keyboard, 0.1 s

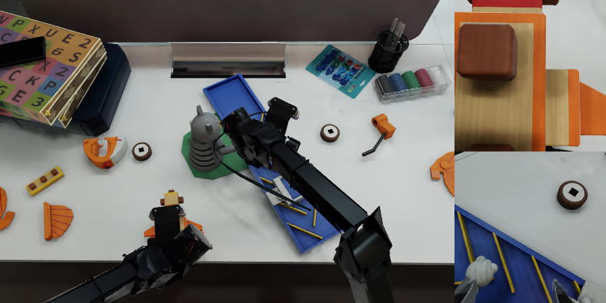R 110 808 463, 39 71 58, 84 -2 -54, 53. L -138 865 223, -6 86 50, 99 0 11, 31. Camera 938, -2 88 47, 100 2 0

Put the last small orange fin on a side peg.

L> x31
